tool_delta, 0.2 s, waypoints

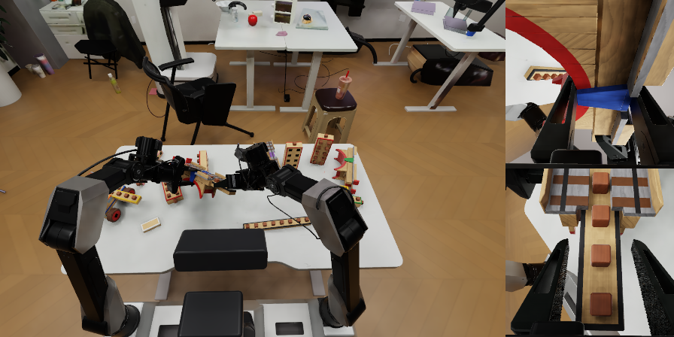R -93 619 424, -82 54 19, 56 68 48, 51. L -191 634 470, 70 62 35, 28 -69 67, 38. Camera 804, 1 78 63, 100 -1 0

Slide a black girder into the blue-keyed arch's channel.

R498500484501499500501 L494482491505506494462
